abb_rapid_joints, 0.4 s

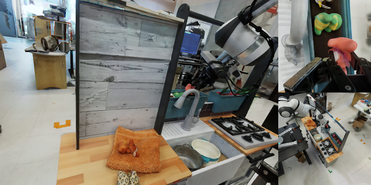R joints -12 52 8 -90 42 160 42, 770 -41 298, 42 30 -86, 90 -4 43, 34. Camera 270 496 497, 84 -40 -37, -36 -92 16
MoveAbsJ [-12.2,52.5,8.5,-90.3,42.1,160.1,42.0], vmax, fine, tool0;
g_MoveTo 34.2;

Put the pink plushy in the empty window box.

MoveAbsJ [-10.0,54.4,5.8,-87.4,40.3,157.1,46.4], vmax, fine, tool0;
g_MoveTo 44.3;
